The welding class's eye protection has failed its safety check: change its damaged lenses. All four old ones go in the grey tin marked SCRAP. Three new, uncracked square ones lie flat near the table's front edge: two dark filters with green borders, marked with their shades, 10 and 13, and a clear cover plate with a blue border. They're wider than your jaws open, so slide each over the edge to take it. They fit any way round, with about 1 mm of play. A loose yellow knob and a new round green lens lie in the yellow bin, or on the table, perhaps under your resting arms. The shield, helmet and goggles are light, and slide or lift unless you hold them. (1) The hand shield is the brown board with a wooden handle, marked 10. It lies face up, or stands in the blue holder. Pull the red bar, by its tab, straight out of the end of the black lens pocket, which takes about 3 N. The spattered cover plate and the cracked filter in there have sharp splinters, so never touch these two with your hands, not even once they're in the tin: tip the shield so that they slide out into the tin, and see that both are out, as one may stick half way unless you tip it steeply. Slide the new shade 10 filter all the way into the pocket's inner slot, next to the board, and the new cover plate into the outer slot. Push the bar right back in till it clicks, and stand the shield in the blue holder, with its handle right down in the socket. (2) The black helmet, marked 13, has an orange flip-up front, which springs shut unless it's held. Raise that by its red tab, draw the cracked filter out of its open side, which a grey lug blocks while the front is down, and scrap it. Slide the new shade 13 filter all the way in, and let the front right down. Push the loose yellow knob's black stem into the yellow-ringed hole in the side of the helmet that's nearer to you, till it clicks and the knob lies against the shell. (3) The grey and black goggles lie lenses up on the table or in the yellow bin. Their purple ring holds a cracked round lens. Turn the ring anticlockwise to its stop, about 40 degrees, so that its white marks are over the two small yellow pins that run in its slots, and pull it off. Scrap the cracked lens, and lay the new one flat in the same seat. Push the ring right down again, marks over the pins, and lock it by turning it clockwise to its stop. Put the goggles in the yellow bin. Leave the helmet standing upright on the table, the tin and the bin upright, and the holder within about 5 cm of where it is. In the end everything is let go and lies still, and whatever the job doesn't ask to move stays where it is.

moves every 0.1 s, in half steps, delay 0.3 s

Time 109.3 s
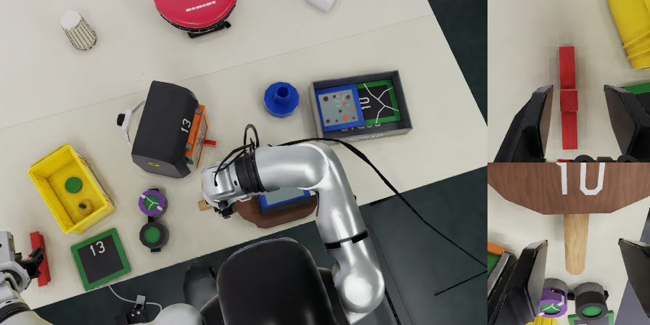C576 R489722283501600497525497403055e524654285 L392724258491585552597495525042e432658221

L492502485
L495502490
L498500493
L499500496
hold
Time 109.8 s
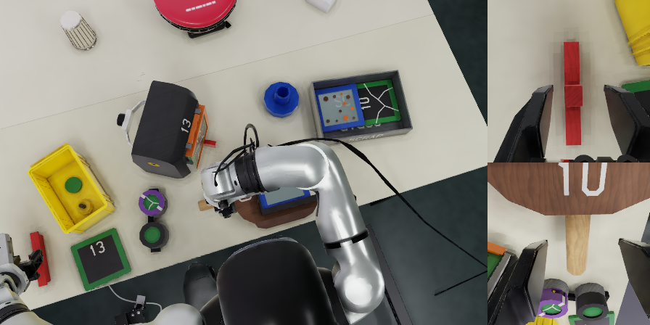C576 R489722283501600498525497403055e524654285 L391725257490586550596496526042e432658220

hold
hold
hold
R499508502499500504500 L498506499499498502500
R497518503500500506500 L497514497
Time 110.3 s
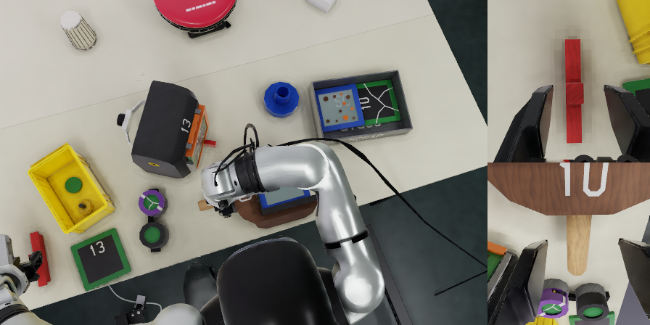C576 R489722283501600498525498403055e524654285 L391725256490586550596496527042e432658220

R497532503500502506500 L496526499
R498538506 L498532506
R499528504 L496522505
R497526503 L496516505
R498524501 L497514503
R498526501 L498516506
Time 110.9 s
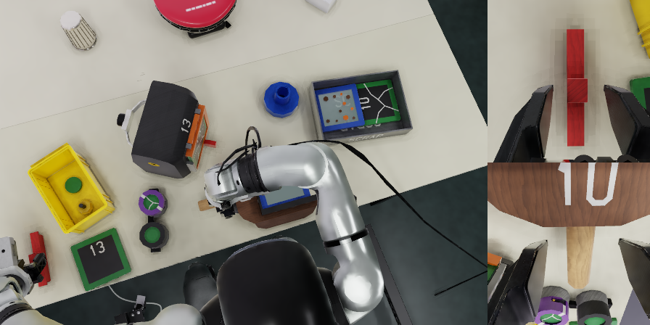C576 R489727283499600498525498403055e524657286 L391729255489587549596496528042e431661222

R499522504 L497512503
R499514504 L497508503
R499514502 L497504503
R500516500 L499502504
R500518500
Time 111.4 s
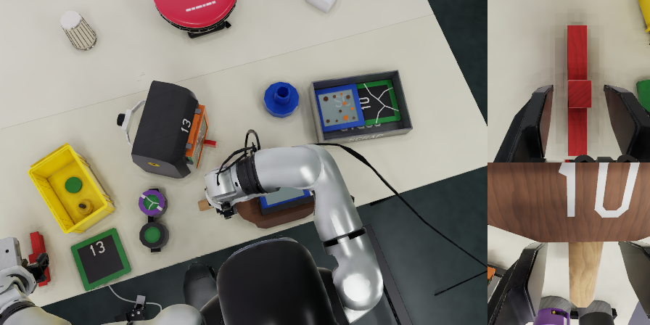C576 R489732284499600498525498403055e524661286 L391733256489586549596497528042e431663223

R500516500e494500498 L499502502
R498510501e496496499 Le500506492
R500506500 Le500506492
R501504498498502501460 L500498506502500501460
R501502496498502501460 L499494512504500501460
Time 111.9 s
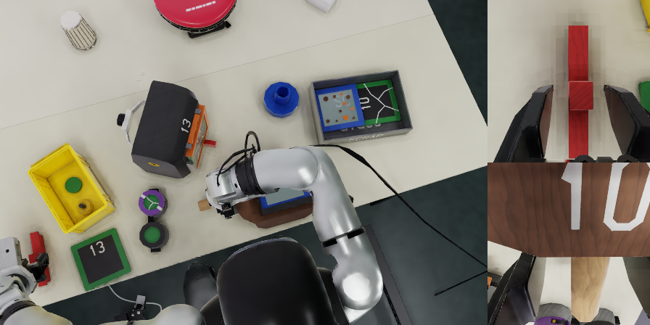C576 R489734284498600499526499403055e523662286 L391733256489586549596497528042e431664223

R501502496498502501460 L500500500500498500473
R501502496498502501476 L501502496500500500484
R501502498498502501479 L501502496500500500484
R501502498498500501479 L501502496500500500484
R501502498498500499479
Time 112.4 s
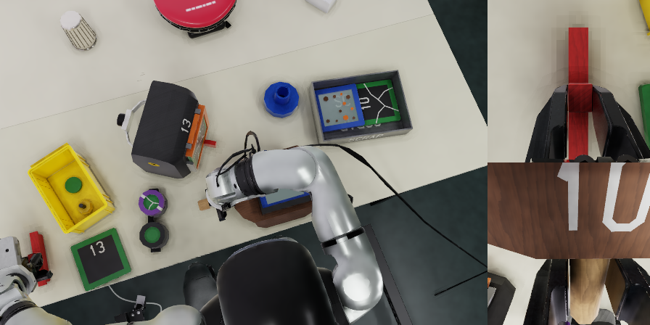C576 R488735284498600499525499403022e523662286 L390733256488586550596497528017e431665222

hold
hold
hold
hold
R501492498 L501486498
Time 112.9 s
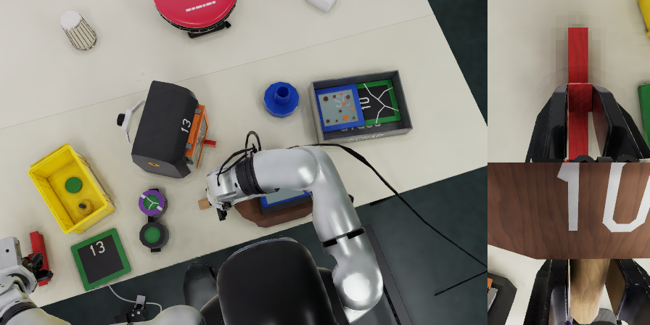C576 R489735284498600498525499403022e523662286 L391733256488585551596496528017e431664222

R501484498 L501470498
R501470498 L500456500
R499456502 L500448506
R501442504 L502464507
R503438503 L502478507
R519446508498502487490 L502490509
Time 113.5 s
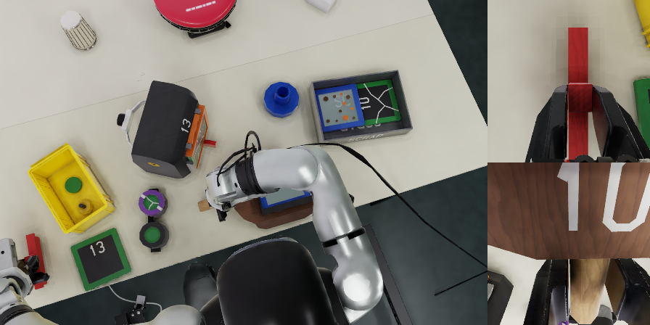C576 R488733283498600497525498403022e523660286 L390728255488586549596497529017e431661220

R533456510495502476490 L497490510
R546460522496506465490 L497492510
R556458537497510462490 L497492510
R555450545498522464490 L497492510
R554444551501532467490 L497492510
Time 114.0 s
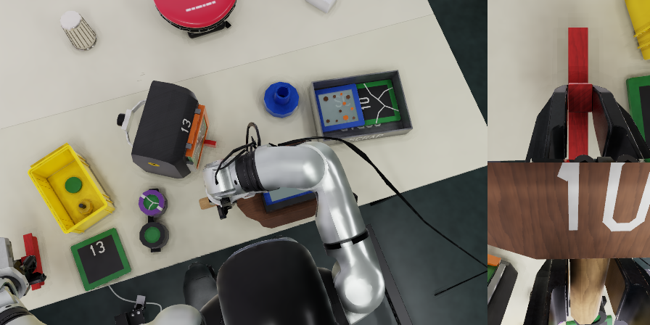C576 R492723283506600493525491403022e523652285 L391726255489587549596497529017e432659219

R542442550505540476490e488460478 L498492508
R533444549508544486490e492464479 L499496504
R524450547507548498490
R519458543505550506490
R514462544507550510490
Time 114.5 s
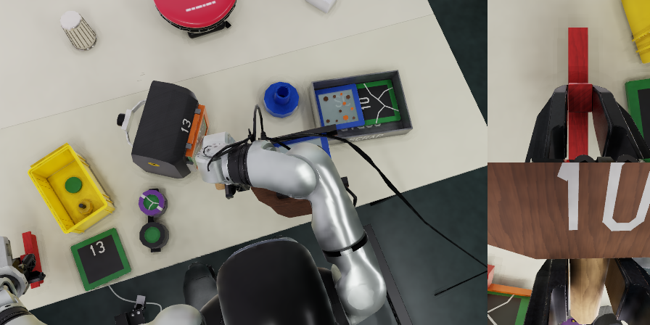C576 R501713291526596487505485401022e521646281 L391725256488586550596496528017e432659219

R510464543509550513490
R510470538506548514490
R510476538506548516490
R510482536506546516490
R511484534503546518490e523494507
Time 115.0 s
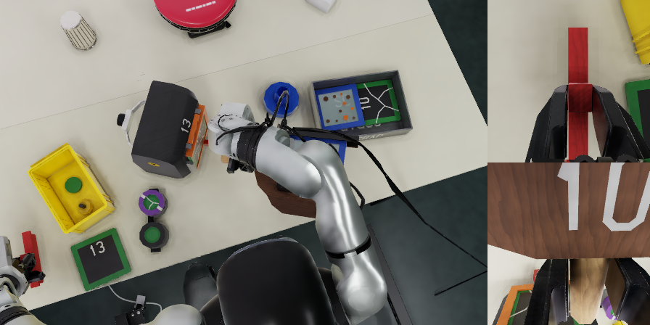C576 R504706298516597480473485405022e523643281 L391725256488586550596497528017e432659219

R509488532501546519490
R513492533501546519490
R516494532499546518490
R517498526497544518490
R514500523494544519490
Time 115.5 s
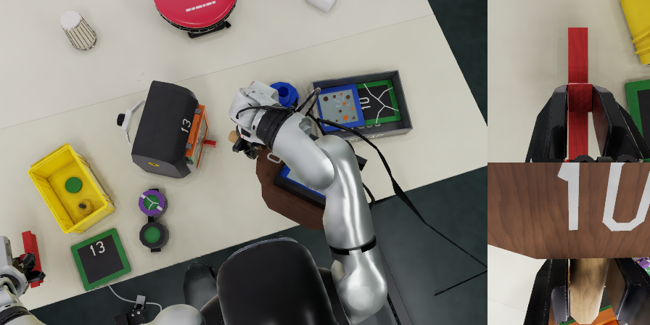C576 R505705305496597478446479418022e529644284 L391725256488586550596497528017e432658219

R515500521494544521490
R513502519492542521490
R514504517490542520490
R512504516489540522490
R514504517489542522490
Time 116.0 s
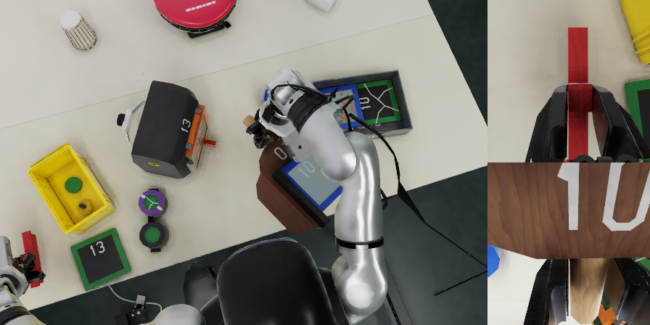C576 R510707310476594478427467440022e537647287 L391725256488586550596497528017e432658219

R513502519491540524490
R511502518491540524490
R511500518491540524490
R509498517491540524490
R509496517493540525490
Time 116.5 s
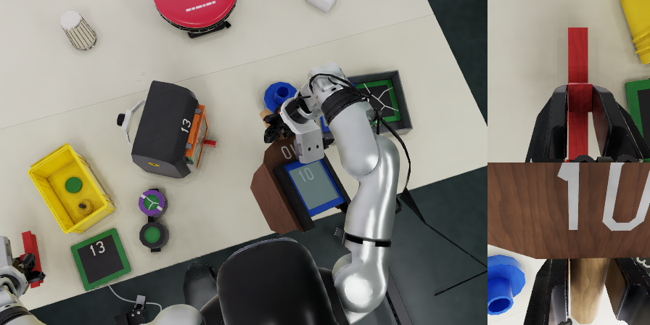C576 R514710313456587480419452468022e546652288 L391725256488586550596497528017e432658219

R507494519492540527490
R506490523492540527490
R504488522492538527490
R503482526494538527490
R501478525493540529490
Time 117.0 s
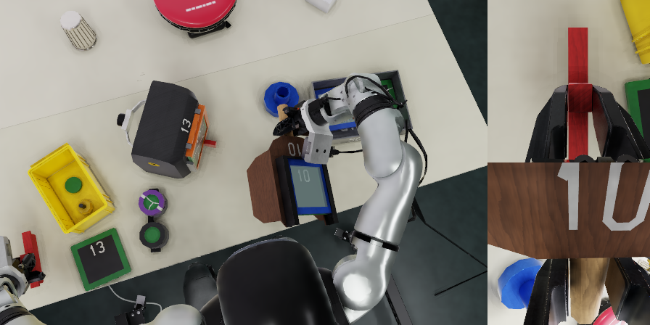C576 R519713316438578491422438496022e556655287 L391725256488586550596497528017e432658219

R497476524493538531490 L501494502
R495472524493538531490 L502490507
R491472522491534531490 L510468522504508499490
R490470520493532529490 L518446539509514498490
R489472517495524526490 L520442539509516498490
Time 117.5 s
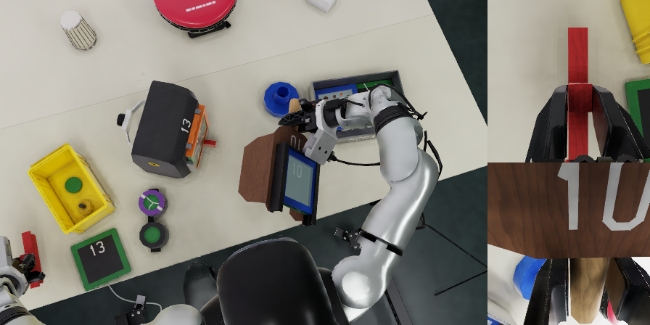C576 R521712321425566506436426521022e562657284 L391724256488586550596497529017e432658219

R489472516495522524490 L528442540507518498490
R487474515495522526490 L532440539507520498490
R487470515495522526490 L535432544509520498490
R490474514498518520490 L528452533507516498490
R488472513498516522490 L532454532507516498490
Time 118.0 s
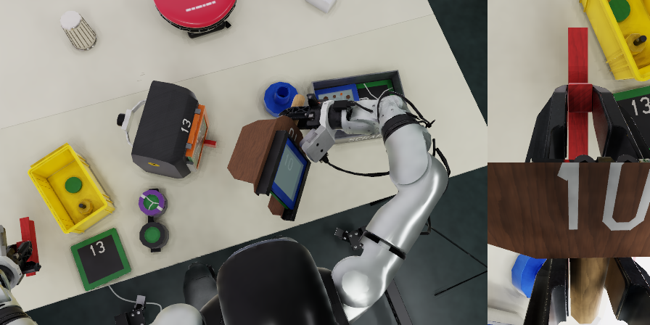C576 R520710324419555519454419536022e565658283 L394713263493583556598495520017e433654217

R488472513497518524490 L537446536507518498490
R487466515498522529490 L548434543509522498490
R490468514500516523490 L536452534506518500490
R490470514500516523490 L541456531506520500490
R487468515499518525490 L550452536508522500490
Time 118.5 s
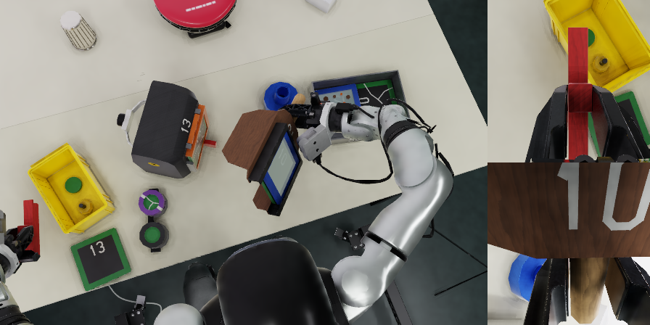C576 R519708325416546528469416545022e567658282 L400701269501579561599493508017e434651215

R485464516498520529490 L562442543510526501490
R490468514500516523490 L548458535508520500490
R492468514501516523490 L550462536508522500490
R494466515503518526490 L558462538510524501490
R493464517502522528490 L574456547512530501490
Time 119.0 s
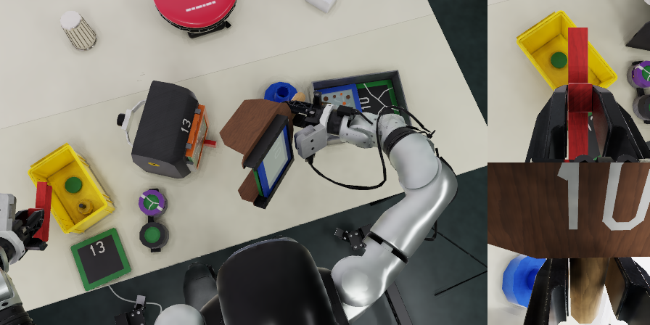C576 R518706327415537538485415550022e569658280 L410692276510576564599492494017e435649214

R492466514501516523490 L558468538508522500490
R494466515501516523490 L560472538510524501490
R497468516503518524490 L567472541512526501490
R499466516504522528490 L580466548516530501490
R498468514504518522490 L564472538515524500490
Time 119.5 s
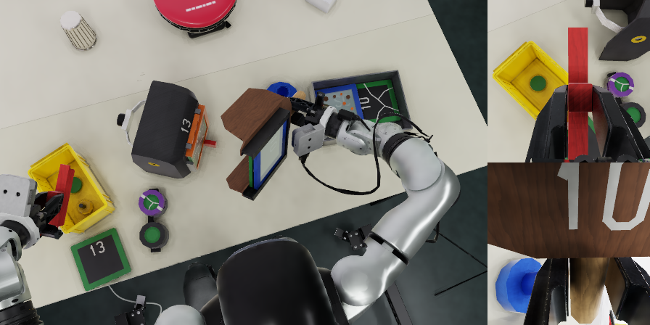C576 R518703329416527548502414551022e570658280 L420685282520573565597492479017e435649215

R500468513504518522490 L565472536515524500490
R504466516505520524490e511508491 L570470537516526501490
R508466517504524528490e510510493 L585464544520530502490
R507464519506524529490 L588462541522532502490
R507460519508524529490 L591460537522534502490
